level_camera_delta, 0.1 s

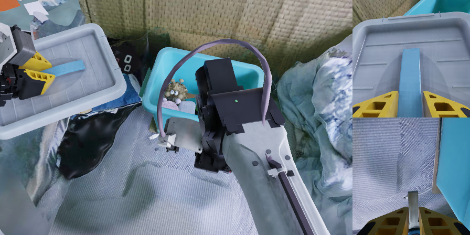R 70 541 198, -3 99 16, 23 -15 96, 8. L -248 442 323, 73 54 41, 41 12 -90, 22. Camera 704, 0 89 46, 100 0 0

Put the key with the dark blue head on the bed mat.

R494536481496499498495 L500500500500500500489
